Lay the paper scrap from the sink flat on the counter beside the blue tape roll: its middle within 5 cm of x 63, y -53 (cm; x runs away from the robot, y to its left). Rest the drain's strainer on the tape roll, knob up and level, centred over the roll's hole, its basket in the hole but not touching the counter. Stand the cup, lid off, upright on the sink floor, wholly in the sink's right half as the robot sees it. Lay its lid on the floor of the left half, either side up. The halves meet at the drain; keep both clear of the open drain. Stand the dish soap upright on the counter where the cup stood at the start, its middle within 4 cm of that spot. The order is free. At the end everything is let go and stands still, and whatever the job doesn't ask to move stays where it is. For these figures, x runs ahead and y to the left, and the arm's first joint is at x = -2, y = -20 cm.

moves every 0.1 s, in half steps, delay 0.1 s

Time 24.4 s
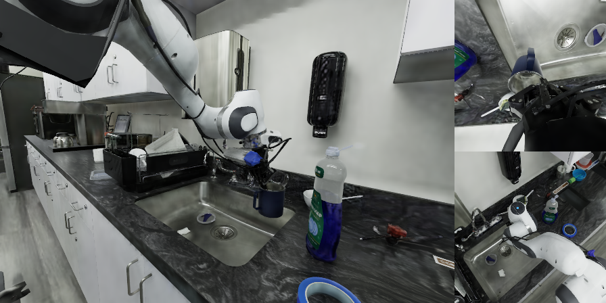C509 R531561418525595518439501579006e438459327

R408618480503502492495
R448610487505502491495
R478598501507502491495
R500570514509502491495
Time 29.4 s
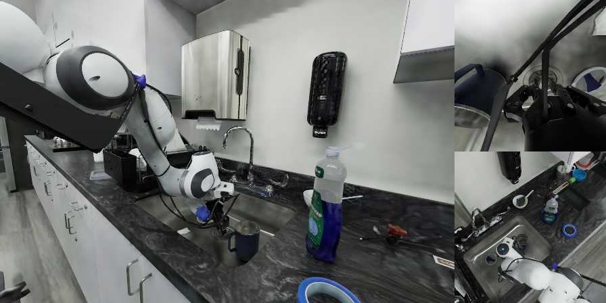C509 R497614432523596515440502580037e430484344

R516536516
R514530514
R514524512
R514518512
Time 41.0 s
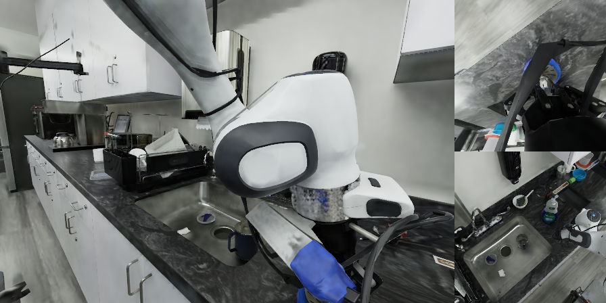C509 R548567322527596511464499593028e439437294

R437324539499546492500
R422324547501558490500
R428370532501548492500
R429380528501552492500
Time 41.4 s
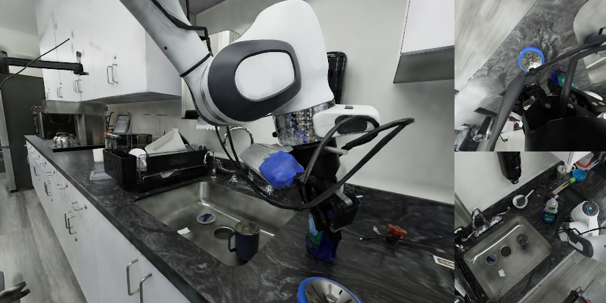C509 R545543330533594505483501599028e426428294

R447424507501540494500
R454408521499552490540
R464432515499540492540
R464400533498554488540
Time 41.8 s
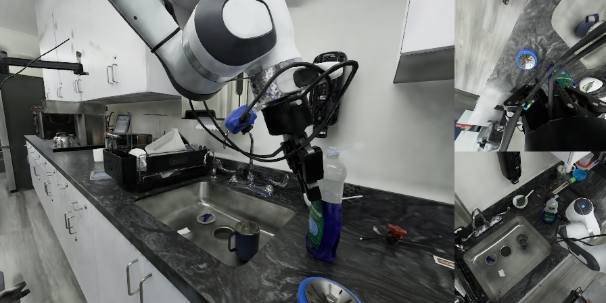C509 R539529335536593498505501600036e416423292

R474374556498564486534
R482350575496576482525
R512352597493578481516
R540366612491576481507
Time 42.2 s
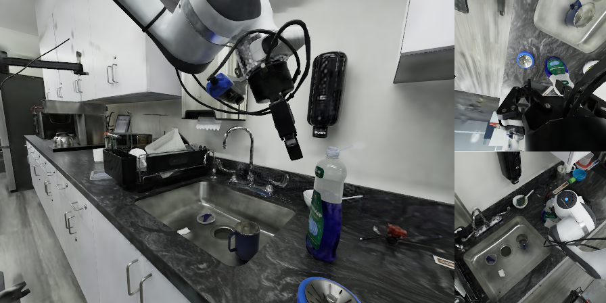C509 R534511344537592486535501594072e412422293

R584416609489566481500
R618466607488558484500
R628514589488544488500
R626538575490532489500
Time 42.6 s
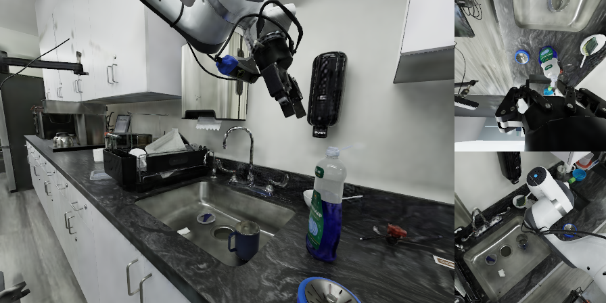C509 R540496358535589472561501579076e419429306

R604534554495520491500
R580524537497514490500
R550506523499510492500
R528492514499506494500
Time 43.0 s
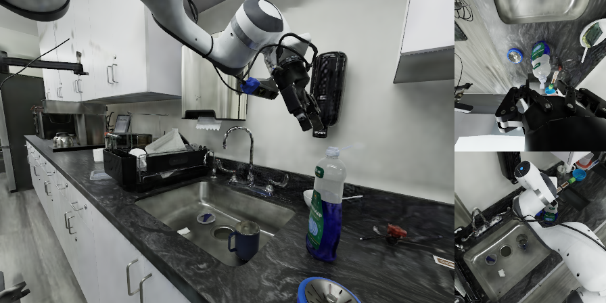C509 R553503365534587466568503574076e431444319

R514486510501506494500
R509486507501504496500
R507490505
R506494503
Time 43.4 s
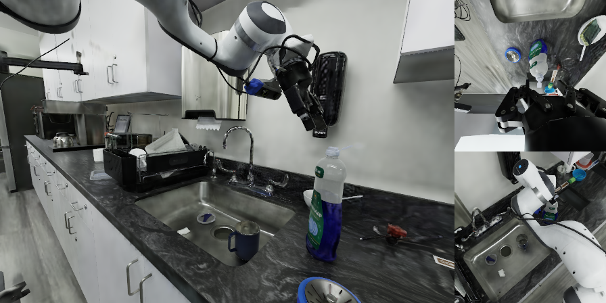C509 R555503367535587465568502573076e434447320

R506498501
hold
hold
hold
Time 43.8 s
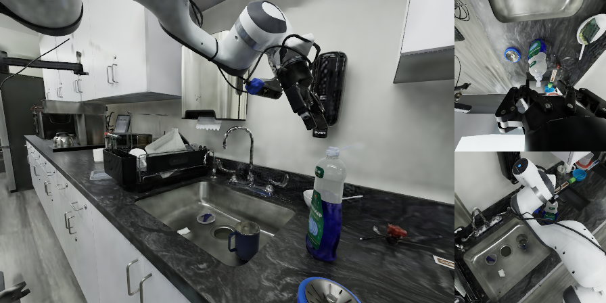C509 R556502367535587465569501573076e434448321

hold
hold
hold
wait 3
R503514492500500500480
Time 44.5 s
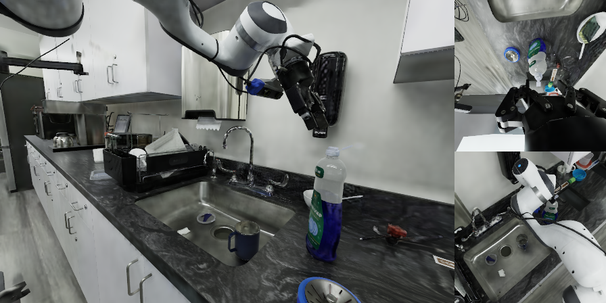C509 R556502367535587465570501572076e434448321

R510528482500500500480
R516546473500500500483
R524558468500500498493
R524558470
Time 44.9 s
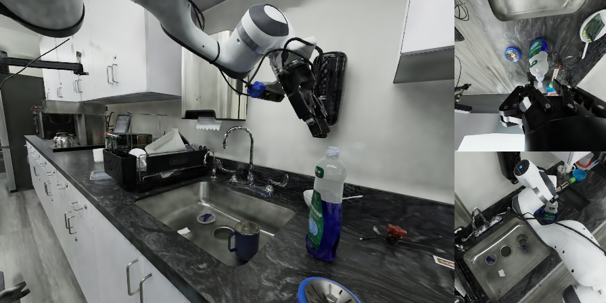C509 R557505365535587464570502571056e435449321

R523554475
R518544481
R514536486
R509524491
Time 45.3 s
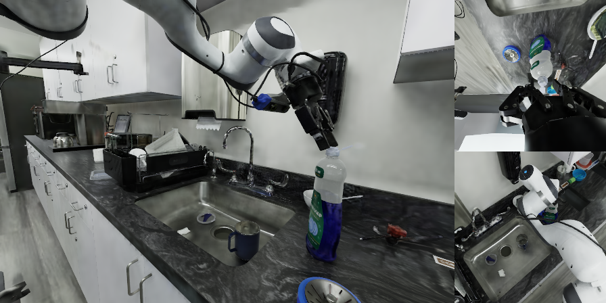C509 R560513361534586463571502571055e436449320

R507514495
R504508497
R504506499
R504506499
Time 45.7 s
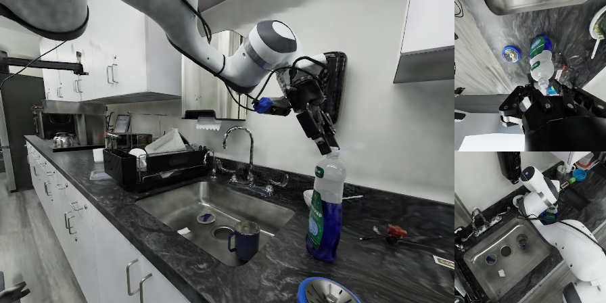C509 R561514360534586463571502571055e436450320

R504506499
R502504498502498500460
R499502496502498500460
R497498496500498500460
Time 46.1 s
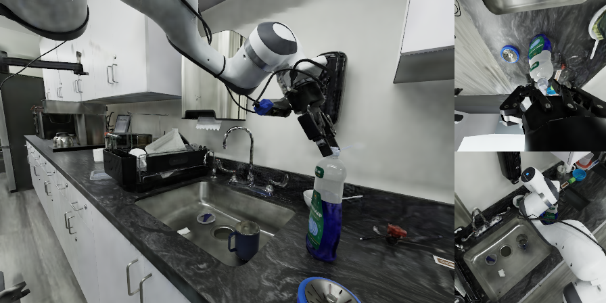C509 R562515360535586464570501571047e436450320

R496496499500498500460
R494494499500498500468
R494494501500498500476
R496494501500498500479
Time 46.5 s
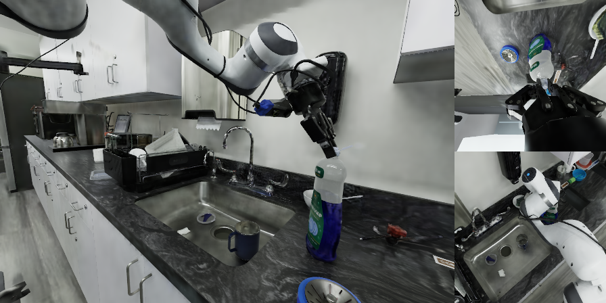C509 R562516360536587465570500571022e436449320

R496496501498500500479
R498496500498500500479
R500496500
R500496498
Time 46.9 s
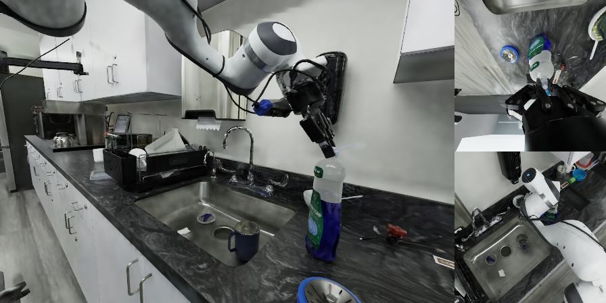C509 R561516360536587465569500572022e436449319

R500496498
R500496498
R500496498
R500496498
R500496498
R500496498
R502496500
R502496500
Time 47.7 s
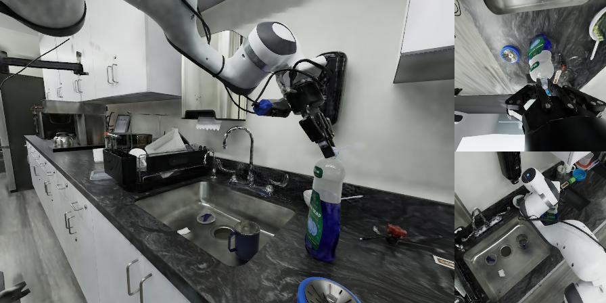C509 R561516360535587465570501572022e435449319

R504496501
R504496501
R504496501
R504496501
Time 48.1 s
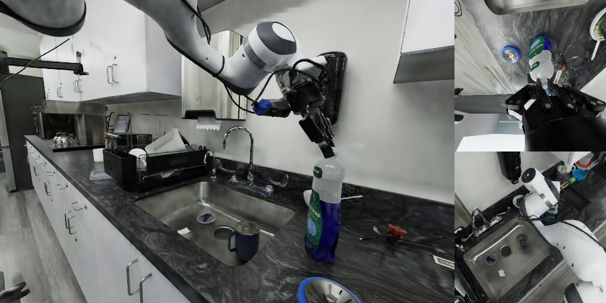C509 R561516360535587464570501572022e435449319

R505496503
R505496503
R505496503
R504496501
R504498501
R504498499
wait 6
R502482502
R502464502
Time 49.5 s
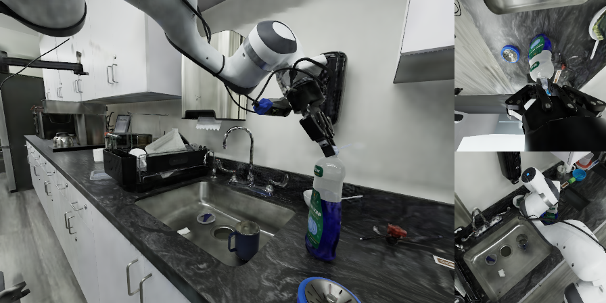C509 R561515360535587464570501572022e436449319

R505442520500492500490
R509430539500482500490
R516440568500460502490
R519456592500442502490
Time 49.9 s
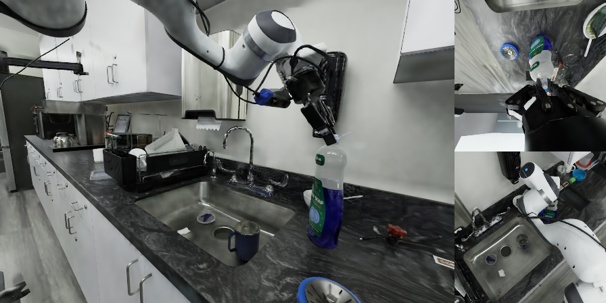C509 R562507363538586466567500574022e436449319

R520478602500430502490
R525490604500422502490
R524498600500420502490
R522502598500420502490
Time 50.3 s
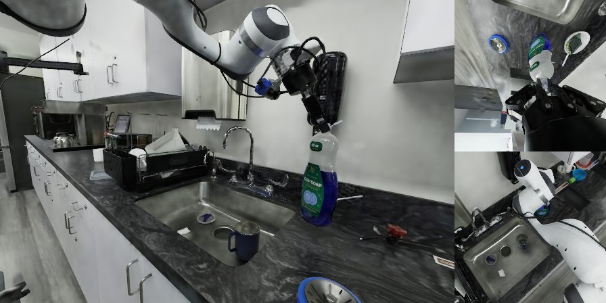C509 R564502377546586479539501592022e436449320

R518506597502426502490
R514510601504430501490
R510518598506446501490
R507524592506460501490
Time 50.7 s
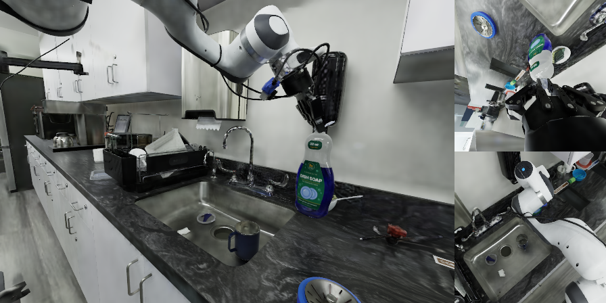C509 R566503389550586495505503600021e438451319

R505528568506474501490
R505530548506484501490
R506520531506488501490
R507510521506492501490
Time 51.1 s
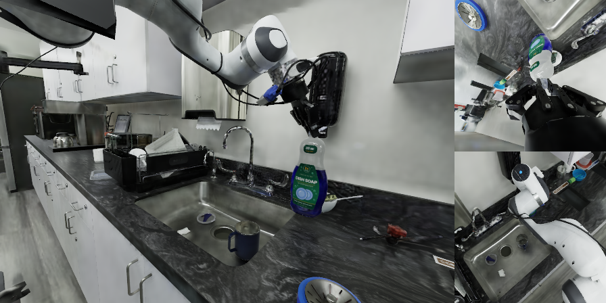C509 R566507397550587500494504600021e440455321

R504500518508492501490
R502496518508494501490
R499496518508494501490
R499498518506494501490
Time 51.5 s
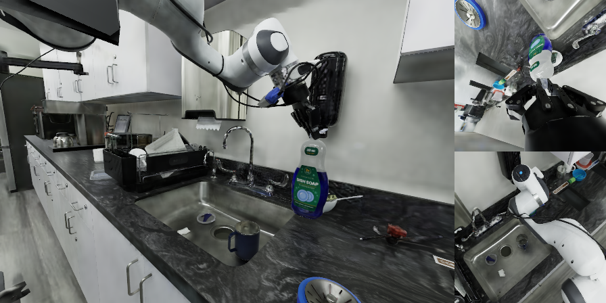C509 R567508397550587500493503600021e441456321

R498510516506494501490
R499520510
R499530504
R498538500
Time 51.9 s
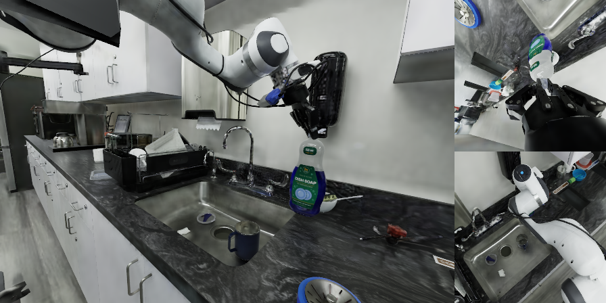C509 R567508400550587504491501600021e441457321

R497538496
R495536495
R495524495
R493514495
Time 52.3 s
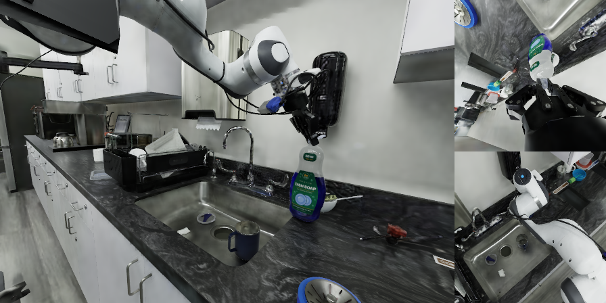C509 R568514400550587504490501599021e442458322

R493506495
R493504495
R493504495
R493504495
R493502493
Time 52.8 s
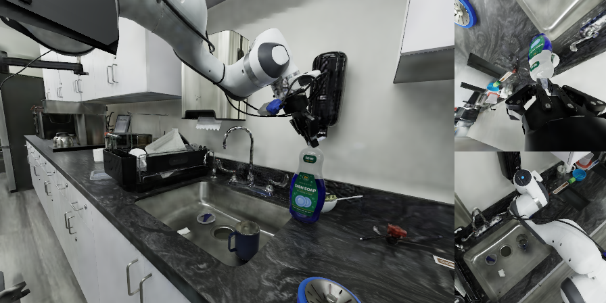C509 R568515400550587505490501599021e442458322

R493500493
R493498493
R493496495
R494496497
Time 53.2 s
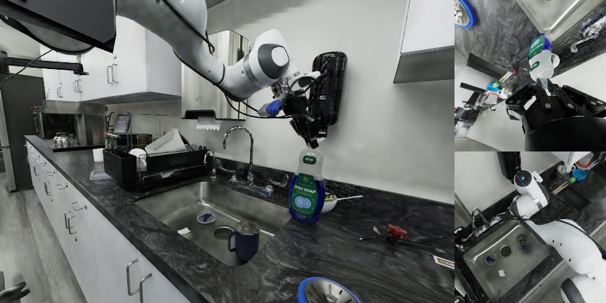C509 R568515400549587505490500599021e442457321

R496496499
hold
hold
hold
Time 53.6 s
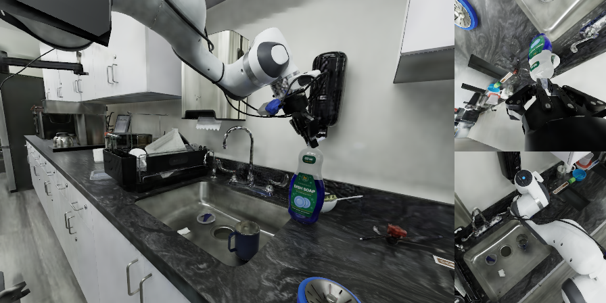C509 R567515399549587505491500600021e441456321

hold
hold
hold
hold
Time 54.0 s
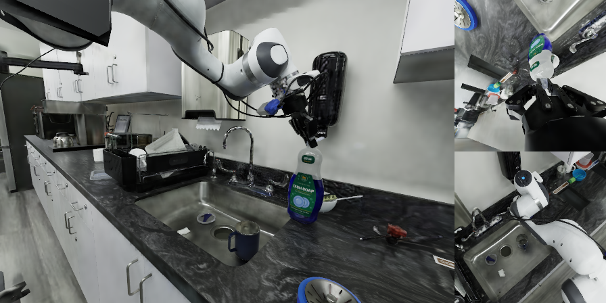C509 R567515400549587505490500600021e441456321

hold
R504500497498500498534
R504500497498500498534
R502500500498500498534
R502502500498500498531
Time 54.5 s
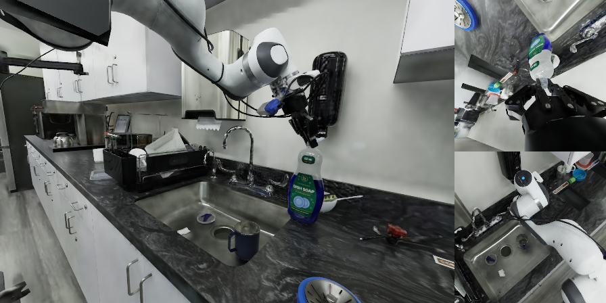C509 R567514400549587505490500600029e441456321

R500510498498500500522
R497522496496500503512
R497528496
R500526498
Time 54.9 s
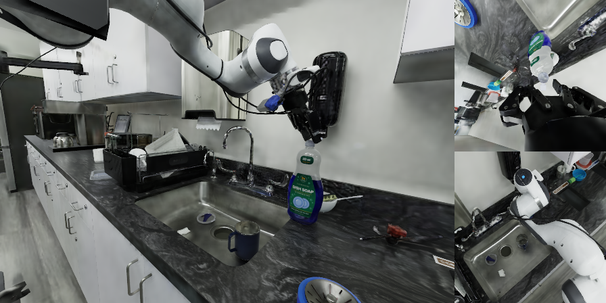C509 R567512400550586505490500600055e441455321

R500520498
R500512500
hold
hold
